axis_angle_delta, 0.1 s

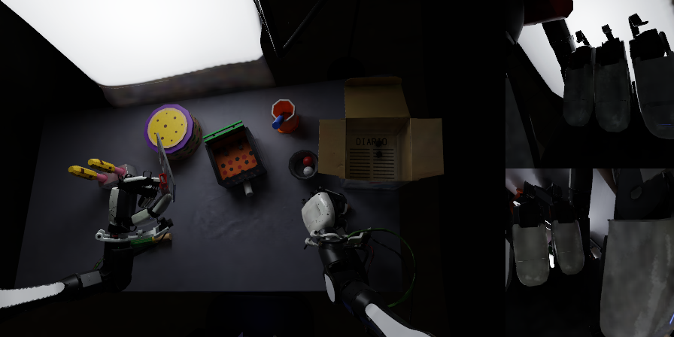R 377 -297 13, 1 1 -100, -89 -45 -2, 29, tips 40 99 68, 43 45 73, 22 73 5, 37 71 -9, 48 71 -25. L 421 95 215, 25 -78 57, 94 35 7, 17, tips 44 -92 69, 44 -48 71, 22 -72 11, 34 -72 -3, 47 -70 -18. Camera 312 -245 867, 22 19 -96, 0 -98 -20

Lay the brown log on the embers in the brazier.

right position: 0.0 0.1 -0.7; rotation: -0.02 0.98 0.18 0.7; gripper: 2.7; thumb: 0.0 -0.1 0.0; index: 0.0 0.0 0.0; ring: 0.0 0.0 0.0
left position: 0.0 0.0 0.0; rotation: -0.68 0.44 -0.59 0.1; gripper: 0.0; thumb: 0.0 0.0 0.0; index: 0.0 0.0 0.0; little: 0.0 0.0 0.0
